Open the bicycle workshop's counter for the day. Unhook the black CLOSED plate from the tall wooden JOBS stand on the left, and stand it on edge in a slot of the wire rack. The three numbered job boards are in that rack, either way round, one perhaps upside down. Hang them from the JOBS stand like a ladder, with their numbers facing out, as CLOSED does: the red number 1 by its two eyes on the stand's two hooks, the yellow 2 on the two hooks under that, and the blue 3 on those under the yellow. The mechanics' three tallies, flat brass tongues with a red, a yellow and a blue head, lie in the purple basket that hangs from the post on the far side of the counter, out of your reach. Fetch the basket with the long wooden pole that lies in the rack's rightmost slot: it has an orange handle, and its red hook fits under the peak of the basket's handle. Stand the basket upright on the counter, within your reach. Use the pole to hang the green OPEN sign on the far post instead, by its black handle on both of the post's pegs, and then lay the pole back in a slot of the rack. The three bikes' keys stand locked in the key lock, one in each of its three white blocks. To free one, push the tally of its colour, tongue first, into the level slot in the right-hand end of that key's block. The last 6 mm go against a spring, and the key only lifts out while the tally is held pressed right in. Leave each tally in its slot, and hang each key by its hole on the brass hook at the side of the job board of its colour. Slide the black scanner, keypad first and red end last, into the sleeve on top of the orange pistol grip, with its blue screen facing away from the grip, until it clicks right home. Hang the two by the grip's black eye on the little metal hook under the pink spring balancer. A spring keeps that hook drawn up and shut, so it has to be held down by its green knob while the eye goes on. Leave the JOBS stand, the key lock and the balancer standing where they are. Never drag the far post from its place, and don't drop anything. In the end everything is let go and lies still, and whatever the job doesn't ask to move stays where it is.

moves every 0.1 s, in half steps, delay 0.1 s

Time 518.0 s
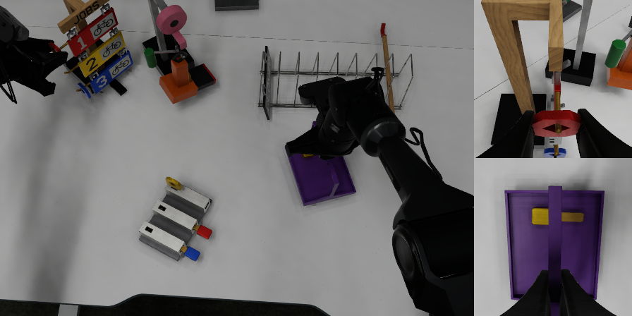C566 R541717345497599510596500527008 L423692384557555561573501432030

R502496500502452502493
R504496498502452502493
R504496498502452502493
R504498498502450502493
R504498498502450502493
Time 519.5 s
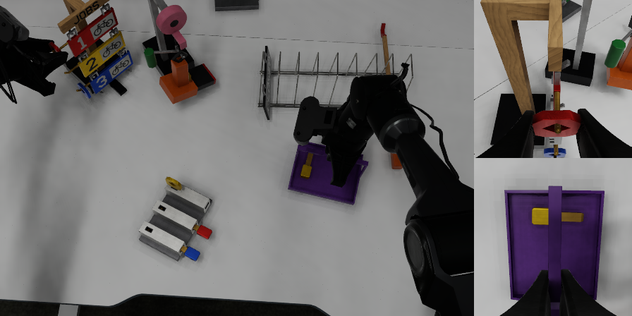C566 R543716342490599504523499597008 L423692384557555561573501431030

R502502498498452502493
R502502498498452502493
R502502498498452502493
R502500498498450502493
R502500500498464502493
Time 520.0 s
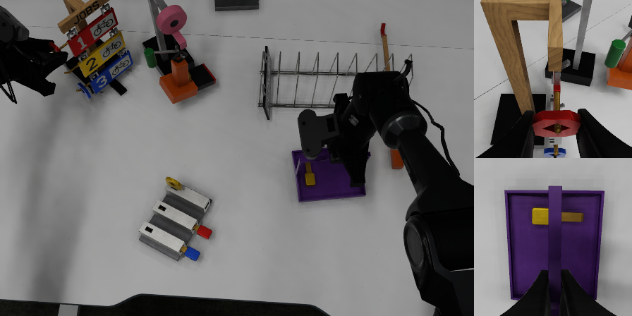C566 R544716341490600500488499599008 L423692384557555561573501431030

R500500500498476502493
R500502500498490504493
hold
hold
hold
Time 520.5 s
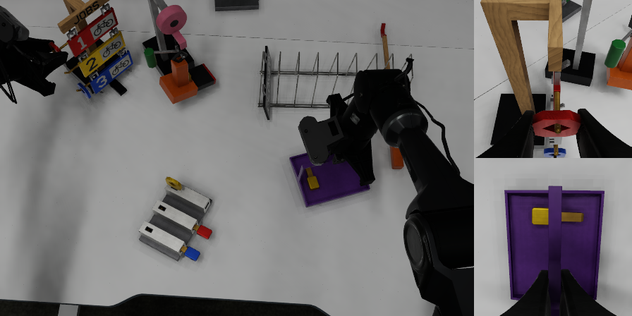C566 R545716341490600498474499597008 L423692384557555561573501431030

hold
hold
hold
hold
hold
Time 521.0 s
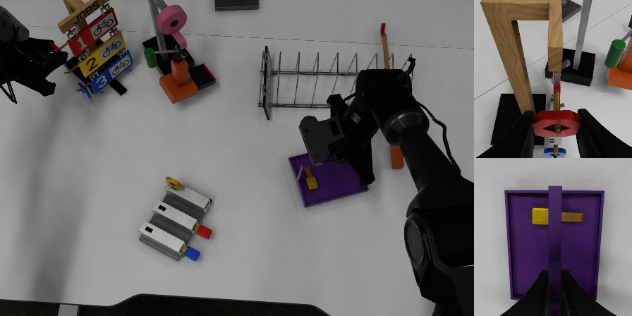C566 R544716341489599498475499597008 L423692384557555561573501431030

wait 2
R500506500 L509504507
R500514500500500498493 L518506516
R500522500 L516506514
R500526500 L511510511
R500520500 L503514508496496500523
R500514498 L501512506496496500523
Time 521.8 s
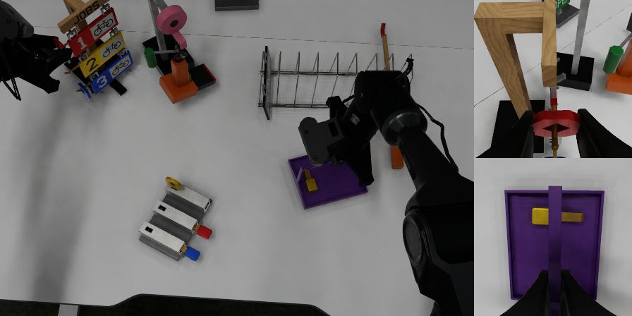C566 R544718341489599497475500597008 L425691385558554561572502430031

R500510498 L501512506496496500519
R500508496 L500512504
R500508496 L500508502
R500508496 L500504500
R500506498
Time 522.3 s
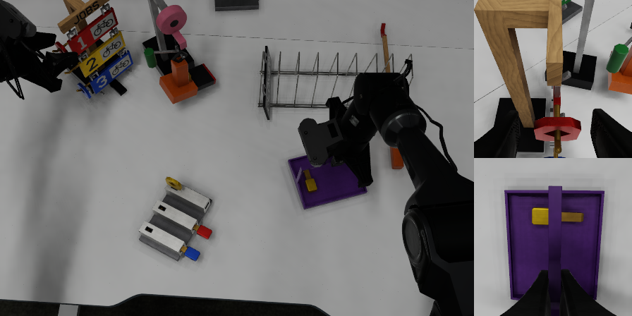C566 R544719341489599497475500597008 L425692386556556561573501432051

R500502500500500498529
R500500500500500498529
R502500500500500498521
hold
hold
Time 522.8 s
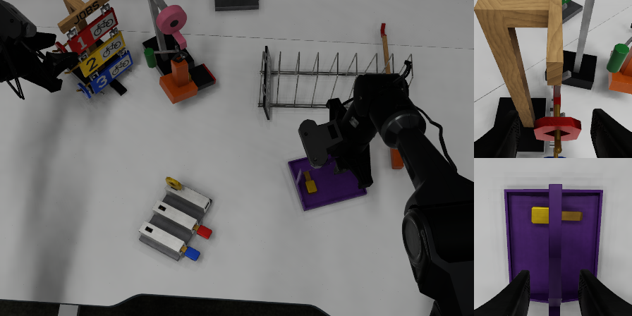C566 R545720341489599497475500597035 L425692386556556561573501432051

hold
hold
L482486482
L464470466
L454458451500500500505
L450452443500500498505
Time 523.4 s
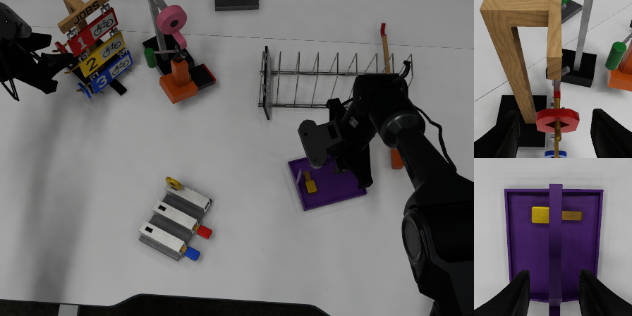C566 R545720341489599497475500597035 L422690383556556561573502432052

R500470504508502503500 L469468457
R501440506517506504500 L487486473
R503434506519506504500 L498498486
R505438506519520506500 L503502488
R505452506517530506500 L501500490
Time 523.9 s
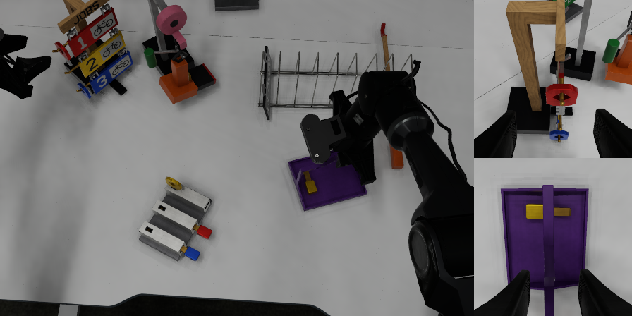C566 R545712342489599504477493597035 L417685379555555562574502433055

R502472500517540508500 L501500490
R498486496517544510500 L501498494
R497496492517546512500 L502498496
R499500492517546512500
R497498490518546514500
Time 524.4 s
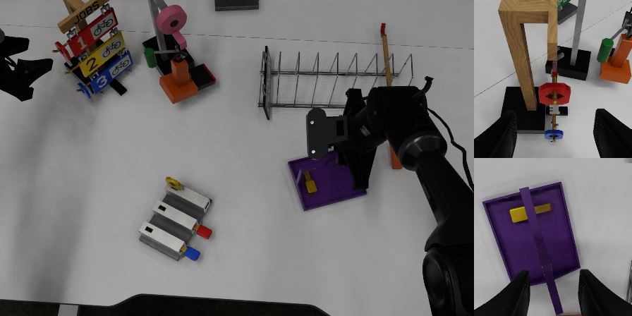C566 R545709341488597519503482598035 L417685377557555561573501432055

R497496490520546516500
R497496490520546516500
R497496490520544518500
R498500486518544520500
R500504482518542520500
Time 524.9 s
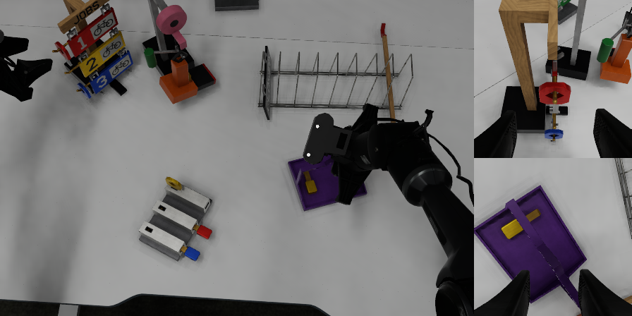C566 R545709339487593534535472589035 L417685377557555561573501432055

R497508476519544522500
R497512474521542524500
R495516472521542526500
R497518472521540526500
R493526475521540528500
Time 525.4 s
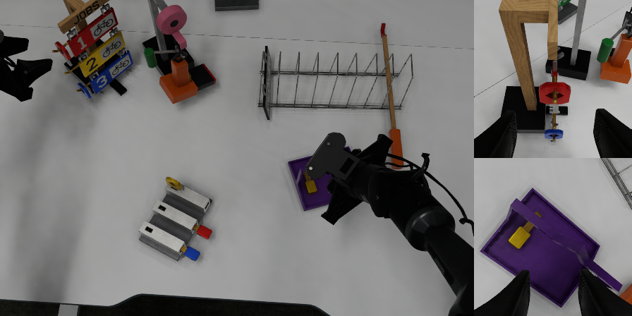C566 R545713332487587548562470572035 L417685377557555561573501432055

R491532477521540530500
R490538481521538530500
R488540485522538532500
R487544491520534532500
R485544496517530530500
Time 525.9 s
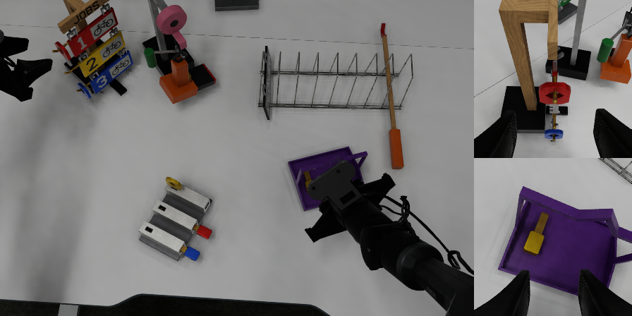C566 R543721327486577562584477549035 L417685377557555561573501432055

R490528499513520523500
R490522505512518521496
R491520507512518521500
R490522505512518521500
R494514503510512515500
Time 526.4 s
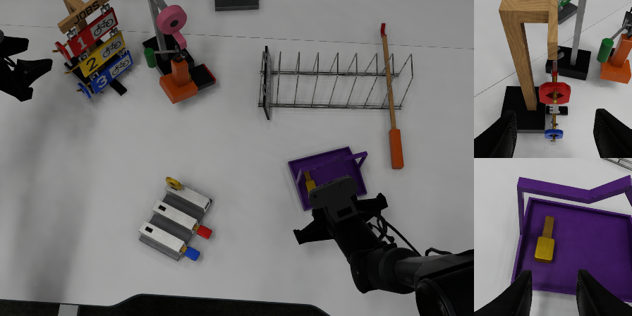C566 R540728327484569571593487534032 L417685377557555561573501432055

R496510504507510513500
R497508508505510513500
R497512508505512513500
R495512509508510515500
R493510511508510515500
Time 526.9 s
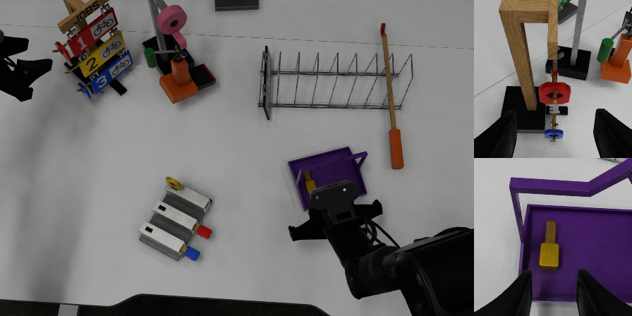C566 R539731329483564575596495526032 L417685377557555561573501432055

R497504508507508511500
R498502504505504506500
hold
hold
hold
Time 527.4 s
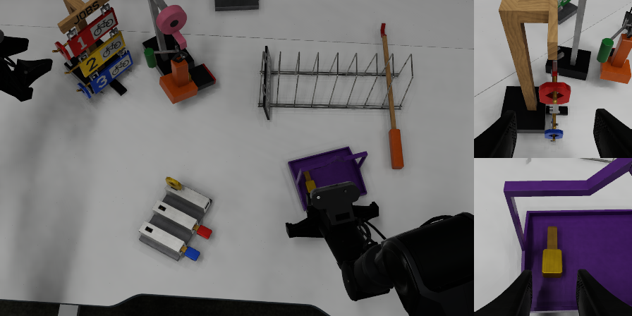C566 R538732330482561577597500522032 L417685377557555561573501432055

hold
R499510512 L512520483494498501500
R495522525 L524538465488494501500
R492528539 L529552455484492504500
R489526547 L535556452484490504500
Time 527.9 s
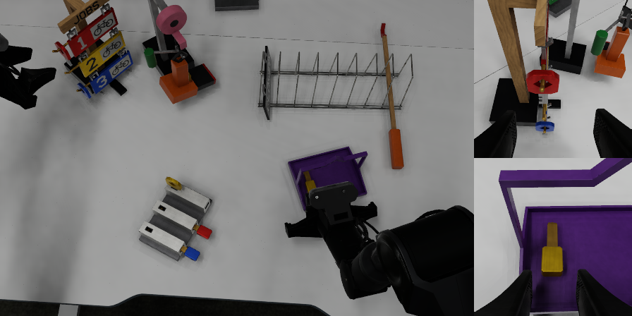C566 R538735331482562577597500522032 L419688373556558559574498433055

R492518539 L541552455485490506500
R493510529502502502500 L546550459487490505500
R498502518 L552546464487488505500
R499500512 L555544466489488505500
R501498508 L557540468488488503500
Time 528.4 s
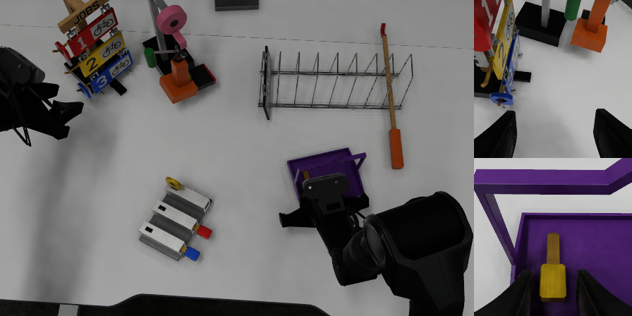C566 R536738337482561577598500522032 L429699363550567555578493437055

R501498508 L557536470490488503500
R503498508500502500468 L557534468490486505500
R503498508500502500468 L556534464493486507500
R502500504500502500483 L552536458493486507500
R502500502500500500484 L550536456493486507500
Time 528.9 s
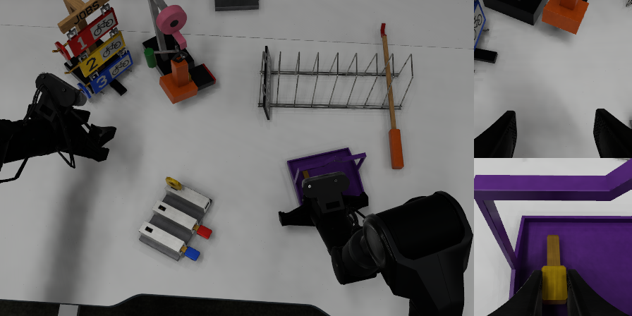C566 R536738337482561577598500522017 L441707354544573552582491443055

R502500502500500500484 L545534453495486509500
L543532451495486511500
R506478485500498498490 L541530447497486510500
R513456470 L541530447499484510500
R520450447500488500490 L538528446503486512500
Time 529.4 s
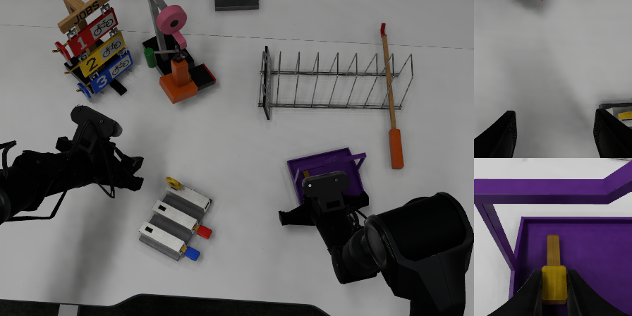C566 R536736337482561577598501522017 L452714342536578551586493449055

R527458433502478500490 L538526446505486511500
R514470430502470500490 L543518447513488509496
R497470434504464502490 L547512451519488506500
R467470453506462503490 L548500463526494497500
R446474466506460503490 L550490474529500493500
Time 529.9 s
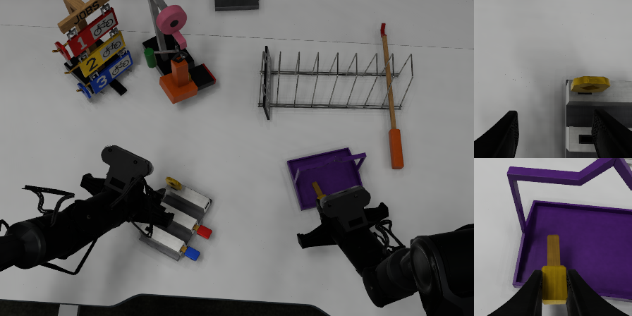C566 R540730326471561574593500536017 L462719329528577557590501456052

R427484478506460503490 L535490490527504487500
R418492485504460504490 L522492500525506485500
R411496492506458503490 L520510518517506488500
R407500494506458503490 L526526533513506491500
R408506488504456504490 L521520530508504495500
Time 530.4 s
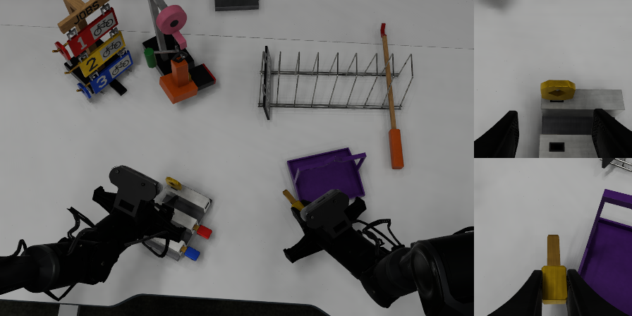C566 R526728323452558565581501559017 L467720327534567566589500454052

R408506484504456504490 L515506525508502495500
R409506478505456506490 L512492519508502497500
R415506475505458506490 L510490517508500497500
R437502479504470504490 L510490515506502497500
R446502482504474504490 L509490513506502497500
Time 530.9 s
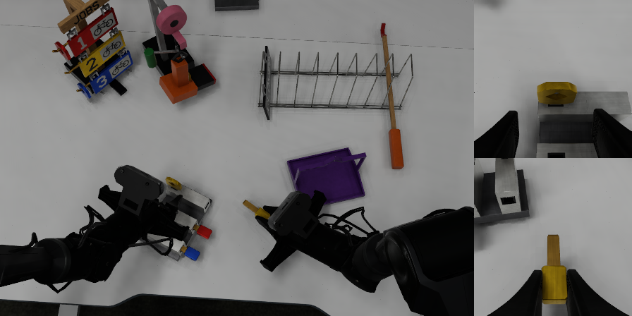C566 R510730320435557551561500579017 L468723329535566566588500453052

R452504485502476504490 L507492511
R454504487502478504490 L505496506
R464500488502484504490 L502498504
R471498493502490504490
R474498499502492504490
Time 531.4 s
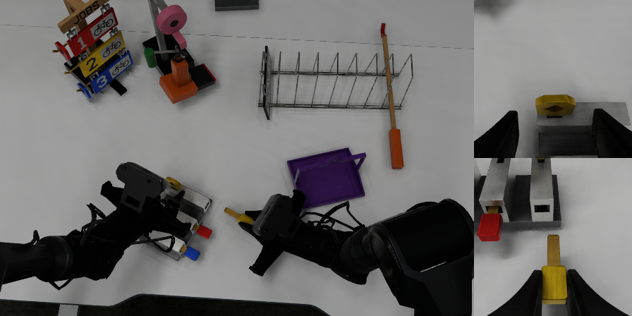C566 R503732318429556543551500586017 L469722330537564567588500452052

R472496503502494504490
R474496503500496504490
R474498503
R478500502
R482500502500496500490
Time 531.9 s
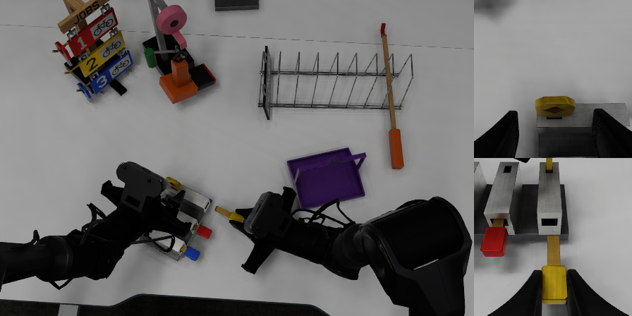C566 R499732319427554541549500587017 L469721331537564567588500452052

R490500499
R494502497
R495502494
R495500494
R493500495
R495500494
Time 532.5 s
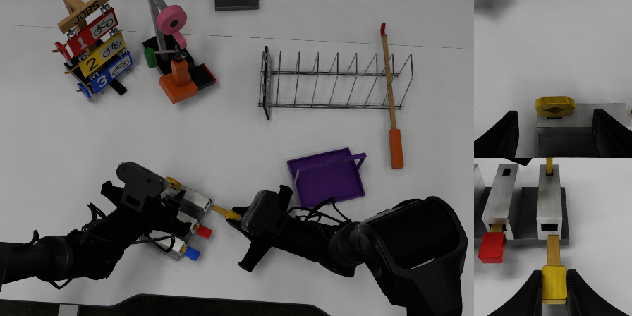C566 R498732320427554541549500587017 L469721331537564567588500452052

R498500496
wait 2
R492500503
R485500506500500502490
R487502505
R494502505
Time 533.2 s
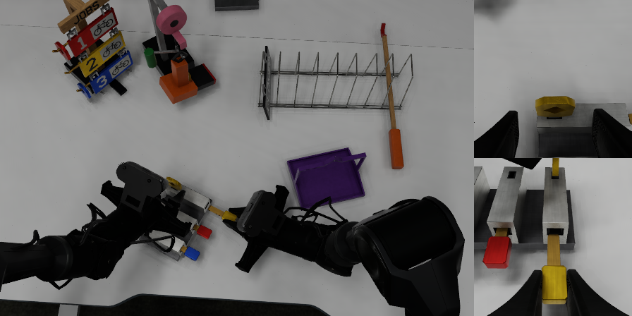C566 R496732320426554540547500588017 L469721331537564567588500452052

R500500504
R501498506
R501498506
R501498506
R495498509
R487498509
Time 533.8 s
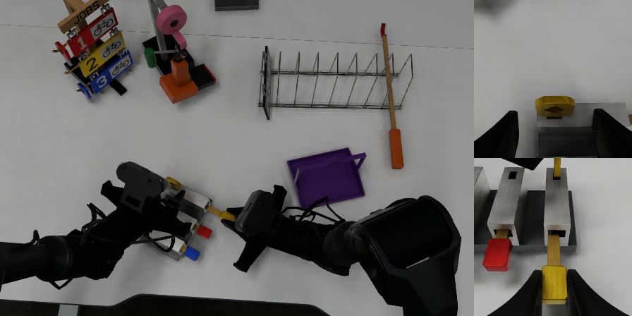C566 R495732320426554540547500588017 L469722331537564567588500452052

R479498512
R477500513
R477500511
R487500507
R489500505
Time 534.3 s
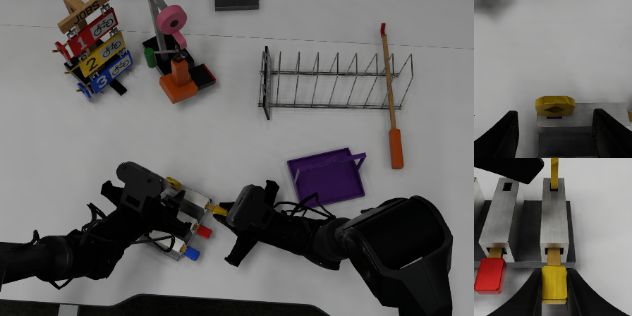C566 R491732323426554540548500588018 L469722331537564567588500452052

R487500505
R485500508
R485500508
R487500507
R489500505
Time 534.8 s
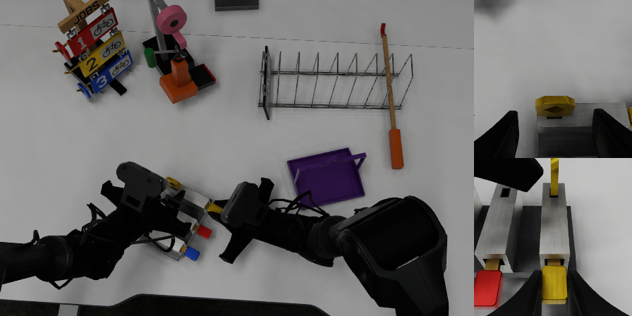C566 R489732324426554540548500588018 L469722331537564567588500452052

R492498503
R494500503
R494500503
R494500503
R494498503
R494498503
R494500503
R494500503
R494500503
R494498503
R494498503
R494500501
R494500503 L510516519502500500492
R494498503 L520530536502500500492
R494500501 L518526532502500500495
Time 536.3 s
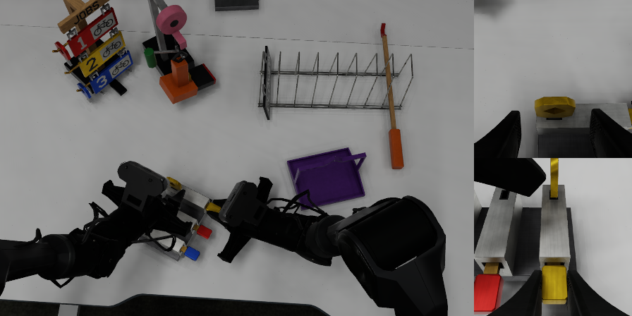C566 R489732324426554540548500588018 L470723332536565567588500452047

R494500503 L510510521
R496500502 L503498510
R496500502 L501496506
R496500500 L500496504504498500460
R496500500 L500496504504500500460
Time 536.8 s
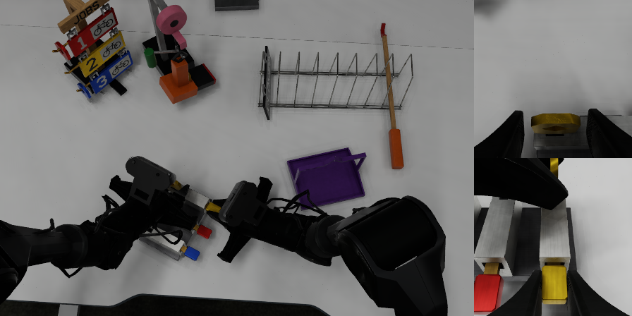C566 R489732324426554540548500588018 L472726335536565567588500452037

R496500500 L500498504502500500469
R496498502 L500498504502500500471
R496500502 L500498502502500500471
R496500502 L500498502502500500471
R496498500 L500482502
R496500500 L498468502
R496500502 L500454502
R496498502 L500448500
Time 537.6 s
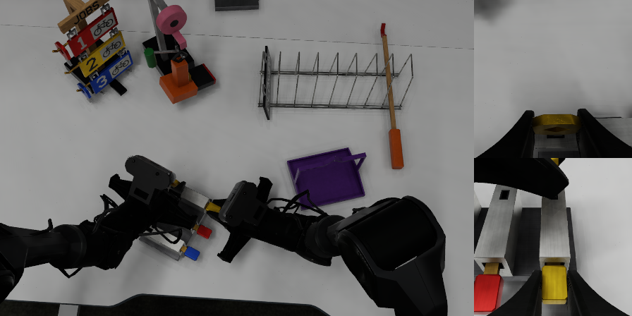C566 R489732324426554541548500588018 L472724335536565567588501452030

R502498500 L498448504
R508498499 L495450509500500500490
R512498497 L479466524497500508490
R517498494 L462486536492502515490
R515498494 L446498544486502518490
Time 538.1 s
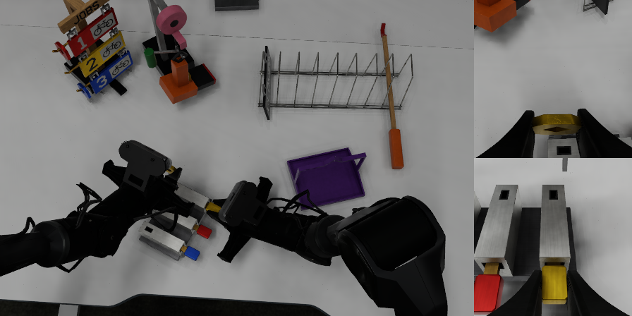C566 R489732324426554540548500588018 L470715339535564569588503452030

R513498493 L441500547486502516490
R511498493 L438496541483500514490
R511498495 L435492535483500512490
R511498495 L432488523483498506490
R511498495 L429486514484496500490
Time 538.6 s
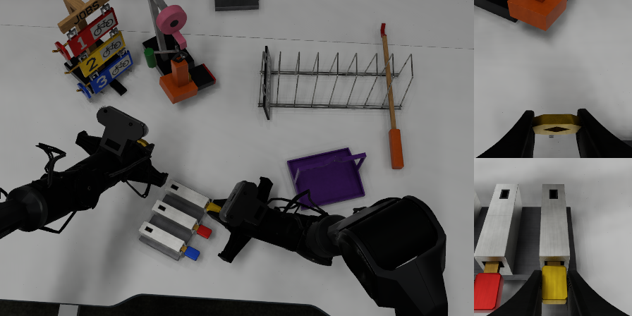C566 R489732324426554540548500588018 L456714350526572564588508454030

R510498495502500502514 L426480508485496494490
R506498495502500500513 L426478504487496489490
R504498498502500500511 L430476504490500485490
L436474503494502483490
L440472507498508484490
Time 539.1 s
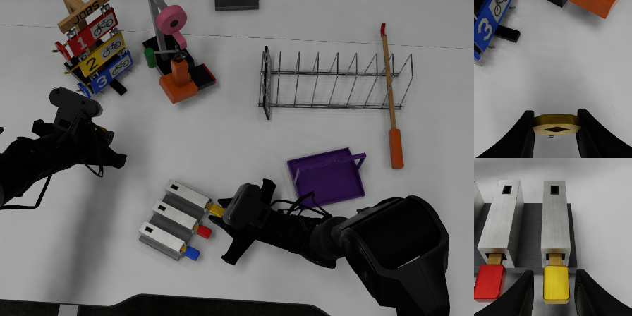C566 R490732323426554540548500588030 L438711354524576560591502460030

L441472508500512484490
R511492495 L443472514502516486490
R523484489 L448474518504522485490
R531478485 L455482529507528487490
R532478480 L458486537509532487490
